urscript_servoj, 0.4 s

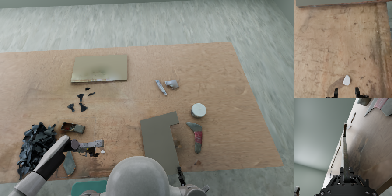R joints -78 7 5 -111 82 -12 55, 133 -250 78, 99 12 -4, 0 -35 -94, 14. L joints -113 87 137 -112 -25 17 -55, 294 298 68, 3 -37 -93, -100 -7 -1, 44. Camera 80 -37 1216, 46 -3 -89, -7 -100 0
servoj([-1.3637, 0.1233, 0.0861, -1.9299, 1.4289, -0.2062, 0.9603]) # right
rq_move(202) # right
servoj([-1.9717, 1.5100, 2.3916, -1.9602, -0.4342, 0.3016, -0.9591]) # left
rq_move(93) # left

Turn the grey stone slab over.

servoj([-1.3003, 0.0912, -0.0812, -1.7692, 1.5414, -0.2691, 1.0846]) # right
rq_move(255) # right
rq_move(91) # left
